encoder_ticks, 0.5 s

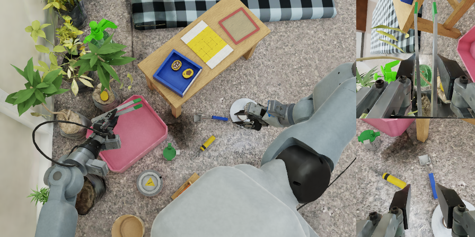R joints -107 -10 -11 112 55 30 12, 203 -353 190, 52 37 -77, 58 -82 -1, 32. L joints 37 -46 25 -97 31 -16 21, 472 -28 285, 37 -81 -46, -46 27 -85, 25. Camera 96 18 1436, 19 -16 -97, -65 -76 0
833,1930,1923,3317,2676,2387,2190,32,2473,1530,2327,947,2402,1867,2287,25

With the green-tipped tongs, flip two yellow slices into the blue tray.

833,1930,1923,3317,2676,2387,2190,32,2479,1495,2291,988,2223,1985,2388,21
